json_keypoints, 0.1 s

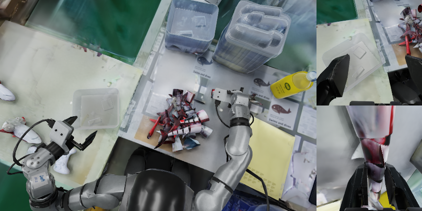R 427 -266 34, 41 -18 -90, 91 0 41, 22. L 161 276 231, 75 -33 -58, -38 -92 4, 80. Camera 149 39 858, 20 2 -98, 19 -98 2
{"right": {"points": [377.7, -244.4, 141.3, 407.4, -265.6, 25.1, 445.8, -265.8, 42.6]}, "left": {"points": [71.4, 316.0, 300.1, 141.7, 229.8, 232.9, 179.9, 321.9, 228.9]}}

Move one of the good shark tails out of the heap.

{"right": {"points": [378.0, -246.2, 138.0, 398.1, -268.8, 17.6, 455.6, -268.9, 43.8]}}
